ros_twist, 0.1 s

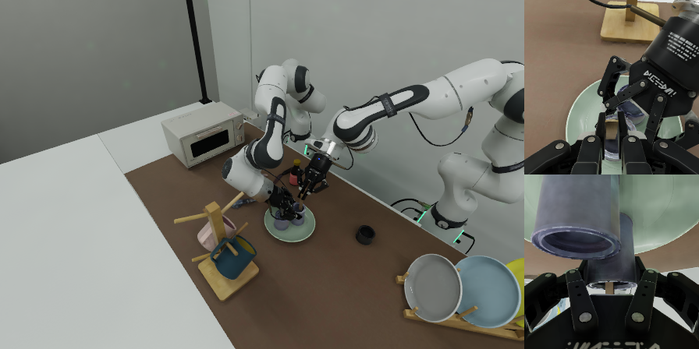R 490 16 63, -57 48 -67, -66 -75 1, 55. L 485 19 149, 72 9 -69, 11 -99 -1, 14. Camera 993 370 787, -49 -56 -66, -75 66 0

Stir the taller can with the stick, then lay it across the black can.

right_twist: {linear: {x: 0.000, y: 0.000, z: 0.000}, angular: {x: 0.00, y: 0.00, z: 0.00}}
right_gripper: {position: 0.015}
left_twist: {linear: {x: 0.000, y: 0.000, z: 0.000}, angular: {x: 0.00, y: 0.00, z: 0.00}}
left_gripper: {position: 0.000}
